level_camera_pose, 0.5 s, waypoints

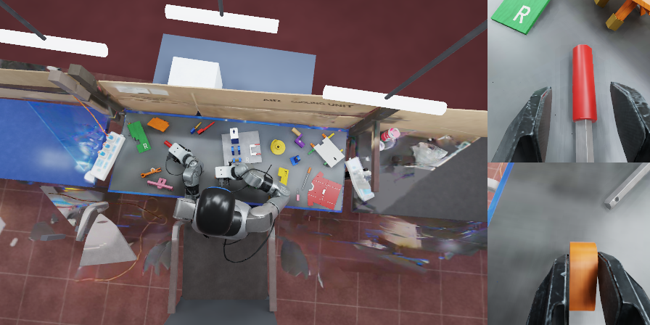R -116 1222 124, -74 67 -8, -10 2 99, 17. L -330 1234 252, -71 49 51, 61 4 79, 39. Camera 1270, 0 99 15, 100 0 0
R471805281426567492490502599017 L417809313429549551561504579039

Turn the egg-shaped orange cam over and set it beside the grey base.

R471811282429570492489500599000 L418808314430548552561503579039
